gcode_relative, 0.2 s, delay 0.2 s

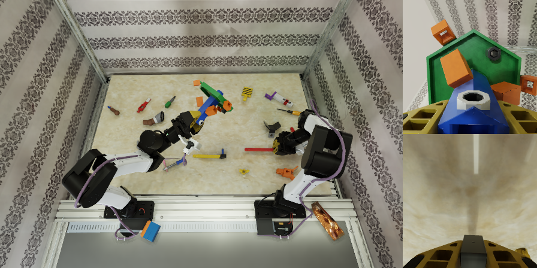R 254 -324 52, 2 44 -90, -100 6 1, 16. L 259 14 318, 44 -82 36, 21 -30 -93, 38. Camera -173 -11 966, 49 2 -87, 0 -100 -2

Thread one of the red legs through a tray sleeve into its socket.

T1 G91 G1 X14.6 Y-1.9 Z4.9 A-1.5 B-5.0 C0.9 S0.0
T2 G91 G1 X22.1 Y-7.4 Z-3.5 A1.1 B-2.6 C0.3 S0.0
